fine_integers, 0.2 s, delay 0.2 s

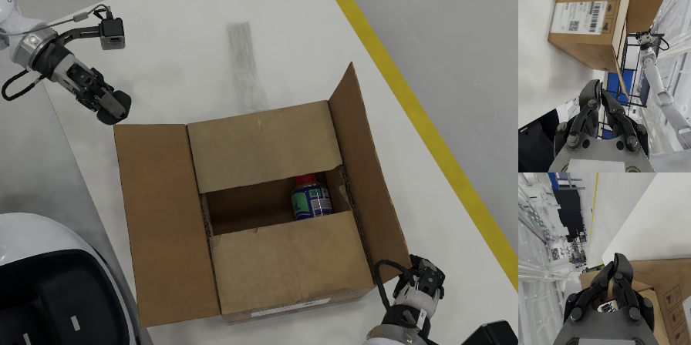R 608 -309 223, 75 48 -46, -39 -25 -89, 0. L 314 120 169, 46 -85 -25, 11 -22 97, 0. Camera 336 -331 1052, 14 28 -95, 89 -45 0
60813,-30862,22332,-18488,10060,-6107,0,31428,11991,16871,17776,4470,3524,0

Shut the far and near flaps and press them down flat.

56093,-29014,23911,-18618,10093,-5982,0,30481,7536,17033,17771,4461,3535,0
